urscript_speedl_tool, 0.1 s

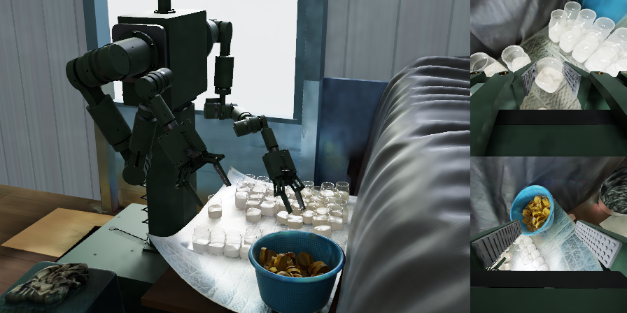R -51 608 1356, 53 83 -18, -75 36 -56, 85. L 211 829 1750, 32 73 -60, -88 0 -47, 44. Camera 931, 0 34 94, 100 0 0

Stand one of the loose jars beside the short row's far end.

speedl(in_tool([0.000, 0.000, 0.000, 0.00, 0.00, 0.00]), a=5) # right
rq_move(0) # right
speedl(in_tool([0.034, 0.014, 0.034, 0.00, 0.00, 0.00]), a=5) # left
rq_move(142) # left
